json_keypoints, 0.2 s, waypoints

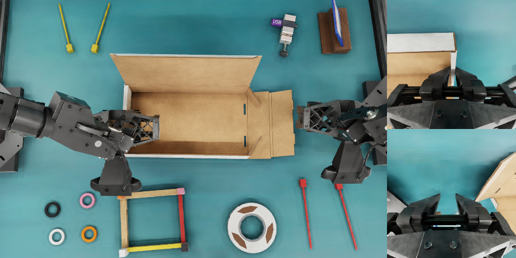R 21 -269 27, 34 10 -94, -1 100 10, 37. L 11 147 40, 38 5 -92, 2 100 6, 8. Camera -166 4 766, 21 0 -98, -2 -100 0
{"right": {"points": [-19.2, -280.8, 139.4, 21.6, -297.8, 24.2, 21.1, -240.7, 29.9]}, "left": {"points": [-34.5, 141.3, 150.5, 11.2, 161.0, 40.3, 10.6, 132.9, 38.7]}}

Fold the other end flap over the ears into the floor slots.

{"right": {"points": [-18.6, -273.5, 133.3, 22.5, -290.5, 18.2, 22.1, -233.1, 24.1]}, "left": {"points": [-31.9, 140.3, 150.6, 13.3, 156.1, 40.1, 13.1, 136.1, 39.0]}}
